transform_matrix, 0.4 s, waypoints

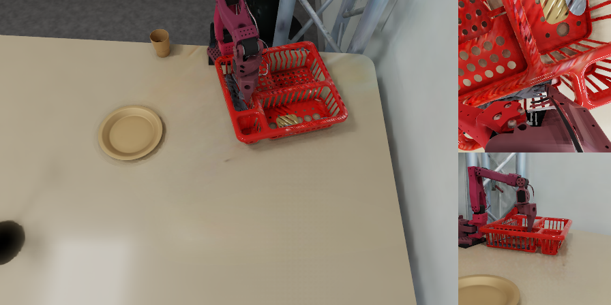R 178 60 62, 8 2 -100, 99 -11 8, 96. Camera 694 11 740, -45 0 -89, 0 100 0
matrix: 0.109 0.991 0.083 0.178 0.994 -0.111 0.018 0.060 0.027 0.080 -0.996 0.062; gripper: 0.096

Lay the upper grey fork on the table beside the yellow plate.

matrix: 0.092 0.991 0.094 0.159 0.995 -0.094 0.022 0.053 0.031 0.091 -0.995 0.094; gripper: 0.042
